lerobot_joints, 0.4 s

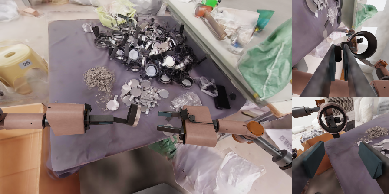R joints 110 -75 -123 -74 103 41 -71, 449 -34 160, 38 91 -19, 87 -42 -24, 54. L joints -114 -88 98 -61 -83 89 3, 495 136 148, -10 -97 -21, 2 -22 98, 9. Camera 307 117 575, 49 -25 -83, -27 -96 13
{"right_j1.pos": 109.8, "right_j2.pos": -75.0, "right_j3.pos": -122.6, "right_j4.pos": -74.5, "right_j5.pos": 102.6, "right_j6.pos": 41.2, "right_j7.pos": -71.4, "right_grip.pos": 69, "left_j1.pos": -113.7, "left_j2.pos": -87.8, "left_j3.pos": 97.5, "left_j4.pos": -61.5, "left_j5.pos": -82.7, "left_j6.pos": 89.3, "left_j7.pos": 2.8, "left_grip.pos": 11}

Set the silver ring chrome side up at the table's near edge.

{"right_j1.pos": 116.3, "right_j2.pos": -84.4, "right_j3.pos": -121.1, "right_j4.pos": -53.1, "right_j5.pos": 117.6, "right_j6.pos": 56.2, "right_j7.pos": -92.6, "right_grip.pos": 63, "left_j1.pos": -106.3, "left_j2.pos": -88.9, "left_j3.pos": 92.0, "left_j4.pos": -66.9, "left_j5.pos": -87.1, "left_j6.pos": 86.4, "left_j7.pos": -6.0, "left_grip.pos": 0}
